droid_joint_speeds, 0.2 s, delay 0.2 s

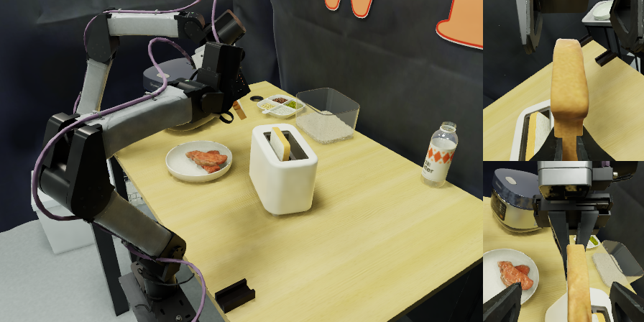R joints 20 58 56 -16 -38 -37, 270 -106 345, 49 84 -25, 83 -36 42, 65. L joints -33 113 112 -49 60 74, 318 -64 310, -20 -90 -38, -83 37 -43, 7. Camera -150 -873 697, 44 72 -54, 85 -53 0

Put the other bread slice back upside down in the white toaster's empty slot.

[0.00, -0.02, 0.05, -0.10, 0.02, -0.02, 0.26, 0.00, 0.01, -0.03, 0.01, 0.02, 0.00, 0.95]
